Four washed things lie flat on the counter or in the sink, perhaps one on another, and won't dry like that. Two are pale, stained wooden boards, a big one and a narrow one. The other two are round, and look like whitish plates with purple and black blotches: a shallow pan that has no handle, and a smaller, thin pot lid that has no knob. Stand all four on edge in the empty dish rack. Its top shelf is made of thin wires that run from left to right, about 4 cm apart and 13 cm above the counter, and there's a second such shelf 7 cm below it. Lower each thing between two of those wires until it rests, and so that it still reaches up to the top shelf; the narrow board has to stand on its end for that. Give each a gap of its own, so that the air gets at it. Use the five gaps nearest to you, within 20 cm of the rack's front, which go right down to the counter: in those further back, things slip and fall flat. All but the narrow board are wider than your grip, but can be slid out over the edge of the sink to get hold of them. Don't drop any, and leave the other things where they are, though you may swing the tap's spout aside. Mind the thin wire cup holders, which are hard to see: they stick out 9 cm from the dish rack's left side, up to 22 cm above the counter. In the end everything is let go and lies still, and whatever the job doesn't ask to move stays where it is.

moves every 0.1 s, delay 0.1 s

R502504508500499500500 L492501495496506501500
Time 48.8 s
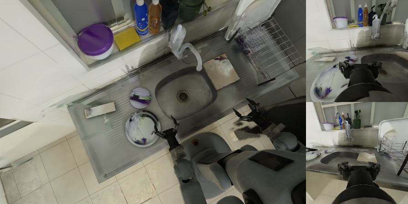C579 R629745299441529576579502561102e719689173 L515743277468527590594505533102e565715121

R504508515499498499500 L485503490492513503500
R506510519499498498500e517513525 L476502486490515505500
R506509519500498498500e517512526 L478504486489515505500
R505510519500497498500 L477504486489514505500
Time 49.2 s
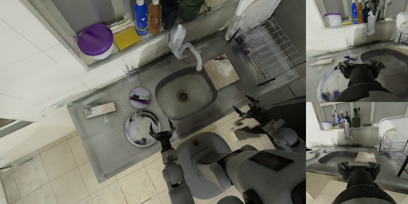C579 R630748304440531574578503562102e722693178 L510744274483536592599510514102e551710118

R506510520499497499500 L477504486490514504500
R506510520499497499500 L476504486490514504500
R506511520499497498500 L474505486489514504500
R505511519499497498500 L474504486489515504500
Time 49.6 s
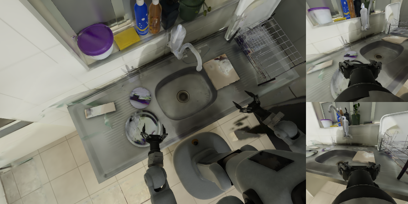C579 R632752312438533571576503565102e726698186 L502745269501549587598516490102e532699118

R505510520499498498500 L473505485490515504500
R506511520499498498500 L472504485490514504500
R505511520499497498500 L472505485489513504500
R506511520499497498500 L472504486490514504500
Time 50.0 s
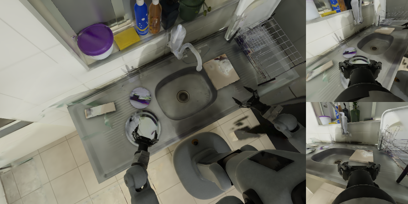C579 R634756319436535568574502568102e728703194 L493746263517561577592518466102e515687122

R506510520 L472505486490514504500
R506511519499498499500 L469506486490514504500
R506512519499498498500 L470507487490514504500
R506511520499498498500 L469510486489514504500
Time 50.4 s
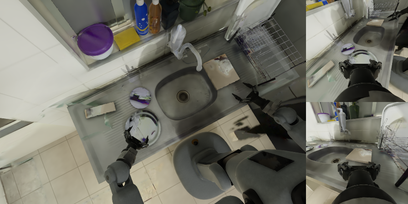C579 R636760327434537566571502570102e729706202 L484747258529572563581516444102e501673131

R505511519499498498500 L470511486489514504500
R504507512 L468513486489514504500
R502503504 L468515485489514504500
L467516484489513505500
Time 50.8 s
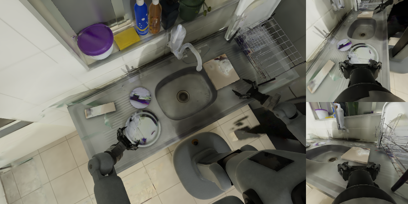C579 R638763333434539564570501571102e730709208 L474750254538581545565511425102e488652149

L473517485490511504500
L479513488492508503500
L486506495496504502500
L489504497497504501500
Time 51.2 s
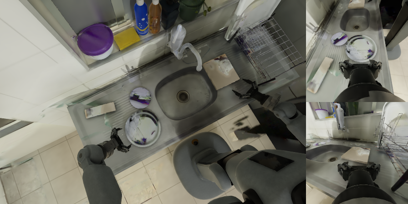C579 R638763333434539564570501571102e730709208 L465756250539587529553505416102e483638169

L491505496497505501500
L489504497497504502500
L491504496497503501500
L493504497498504501500
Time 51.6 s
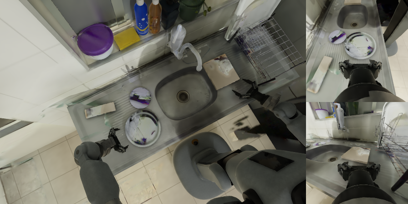C579 R638763333434539564570501571102e730709208 L462757249539589524549502413102e483637175

L492503498498504501500
L492503498497503501500
L493502499498502501500
L497501499
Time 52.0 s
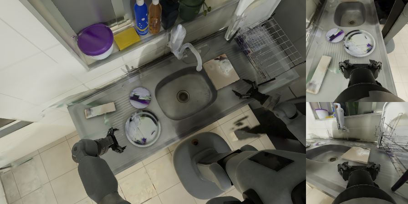C579 R638763333434539564570501571102e730709208 L459759247540590519544499410102e482637180

hold
hold
hold
R497505508 L503511500
R494509517 L505522500
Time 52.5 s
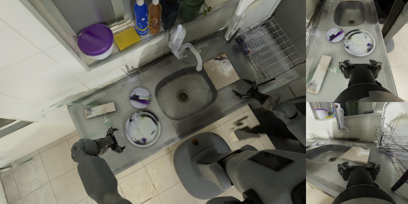C579 R637764333434539564570501571102e729709209 L459759248539590518544499410102e482638182

R491509520 L507525500
R490507518 L507523501
R485504514 L513515506
R480501511 L519508508
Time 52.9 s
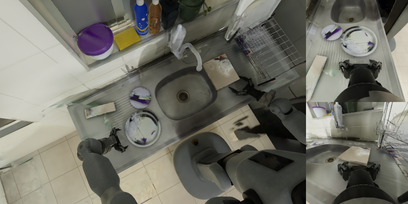C579 R634767339434539564570501572102e727714215 L461768248539590518544499410102e482640185

R474499509501499501500 L525502512
R470498508 L527500513
R471499508 L530500514e500497496
R470498508 L530500512e500498497
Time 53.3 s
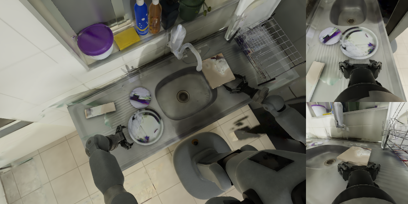C579 R624768343433539563569501572103e722719221 L470770252539590518544499410102e482639185

R470498507 L529499513
R471498507 L527499513
R472498507500499501500 L525500512
R473498508 L525499512
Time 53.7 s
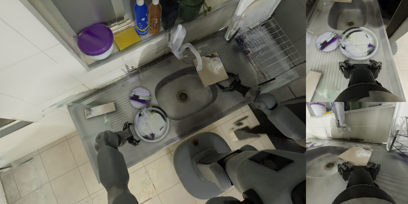C579 R613767346433539563569501572103e716725226 L480770257539590518544499410102e482638185

R474498508 L524499511
R475499507 L523499511
R475499506 L523499511
R475498506500499500500 L522499511
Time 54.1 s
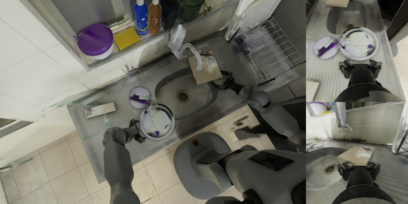C579 R603767349432539563568502573103e710729231 L488770261539590518544499410102e482637186

R474498507 L521498510
R474498508 L519498509
R484499504 L511498506
R494500502 L504497502
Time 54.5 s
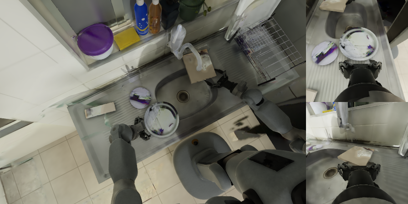C579 R594767351432539562567502574103e704732235 L495770264539590518543499410102e483636188

R505493499501500500500 L496486500500501501500
R510487497502499500500 L491475499
R504484491507494498492 L485479508505501504495
R494484486511490497492 L482489515508502507494e500499487
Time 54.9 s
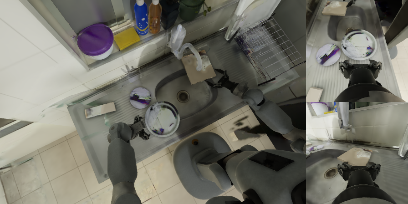C579 R595764350431538561566499575102e706731235 L493763265538591519542501409101e483634186

R487486481513487496488 L483496519509503508489
R484487480514486496492 L482496525510503508492
R484488480514486496488 L481497526510504509489
R484488479513486496491 L480498526510504509493
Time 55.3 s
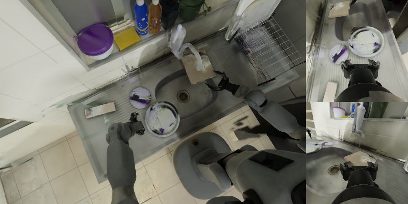C579 R590759342422531554551481584090e712727238 L485761274528591529537518409090e483634183

R484488480514486496487 L480499526510504509489
R483488480514486496491 L480499526511504509493
R483490480514486497489 L480499526511503509489
R483490480514486497493 L480499525510503509492
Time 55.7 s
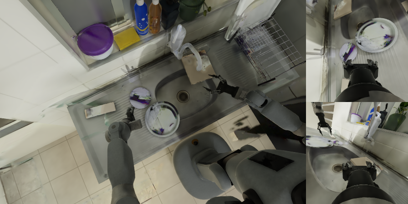C579 R583755334414527543532462587076e716724243 L477760285518589543528537411078e483635185

R484493480514486496500 L480499525510504510489
R484493480514486496500 L480499526510504510492
R484494480514486497500 L480500525510504509489
R484495480514486497500 L480499525510504509492
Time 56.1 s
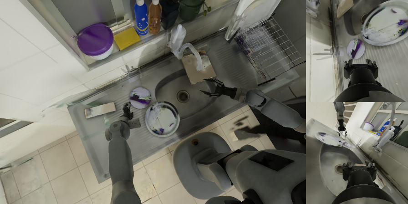C579 R576752325408524530512443582071e718722249 L469760295509583555517553417066e483636187

R484498480514486496500 L479499524510503509489
R484497480514486496500 L480499525510503509493
R483498479513486497500 L482502522508503508491
R483499479513486497500 L484503519507502507494
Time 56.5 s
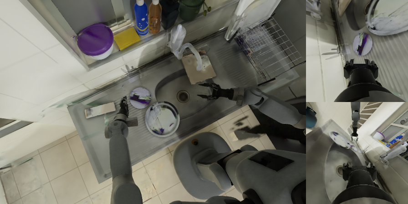C579 R570751316404524516493428569071e716721255 L461759305502575566506566425055e482640192

R483501479514486497500 L490507511504501504500
R482500479514486497500 L496512503
R481502478514486497500 L500513501
R480502478514486498500 L502513501
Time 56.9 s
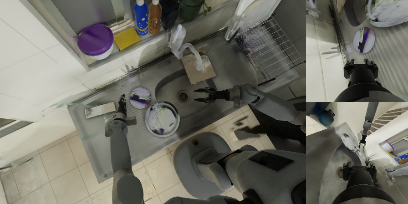C579 R564752307404528501476417550071e713721261 L458763309500572570501570428050e483643196

R480504477514486498500 L501507502
R480505477514486497500 L500503500
R479505476514486497500 L500503499
R478505477514486498500 L500503498
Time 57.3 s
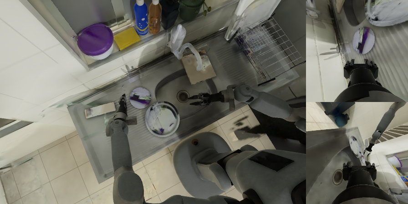C579 R556755298407534489464410526071e707723266 L459764310500571570501570429050e483644198

R480506478512487498500 L500503498
R483505482510489498500e487496520 L500503498
R486504485509491499500e490493521 L500503498
R493502492505495499500 L500502498
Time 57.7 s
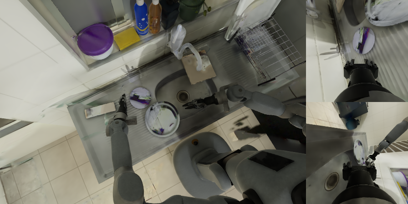C579 R549758290410539479459409505071e701723272 L459764310500571570501570429050e483644198

R495502493504496499500 L500502498
R494502493505496499500 L500502498
R492501492504496500500e495494514 L500502499
R493501492503496500500e496491516 L500502499
